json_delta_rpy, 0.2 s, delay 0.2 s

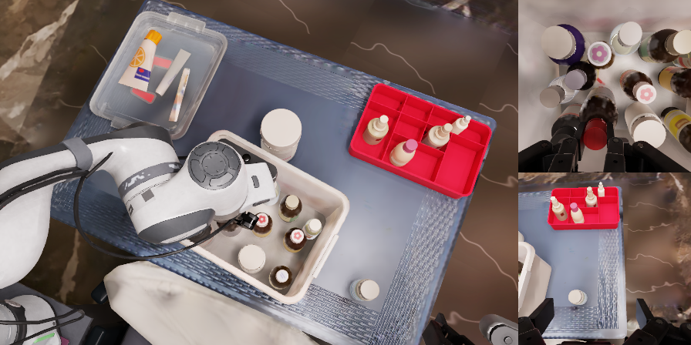R 351 -409 395, 48 1 -88, -2 -100 -2, 88. L 396 17 178, -2 0 -100, -11 -99 0, 25. Camera 276 -107 1113, 24 10 -97, 40 -92 0

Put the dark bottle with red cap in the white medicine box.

{"left": {"position": {"x": 3.0, "y": -3.8, "z": -1.0}, "grip": 0.00}}
